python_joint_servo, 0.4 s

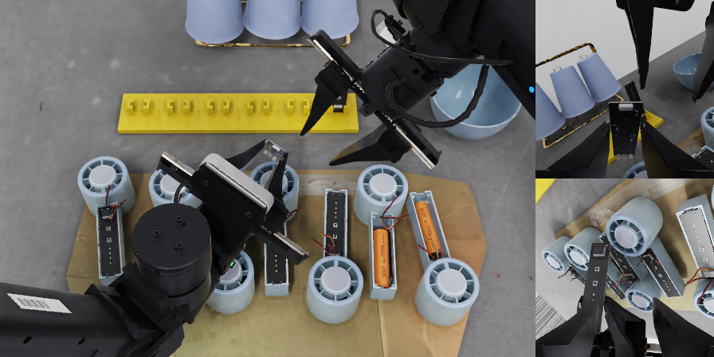R joints 20 125 124 -77 -35 54, 405 -56 158, -6 59 -81, -54 -70 -47, 39. L joints -42 107 43 62 -14 20, 396 1 144, 88 -47 -7, -46 -82 -35, 20. Camera 2 -1 700, 55 1 -83, 1 -100 0
right.servo_j([0.345, 2.189, 2.167, -1.348, -0.605, 0.941])
right.gripper.move(0.039)
left.servo_j([-0.726, 1.866, 0.751, 1.075, -0.240, 0.343])
left.gripper.move(0.020)

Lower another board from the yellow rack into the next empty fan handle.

left.servo_j([-0.775, 1.878, 0.736, 1.140, -0.209, 0.432])
left.gripper.move(0.008)
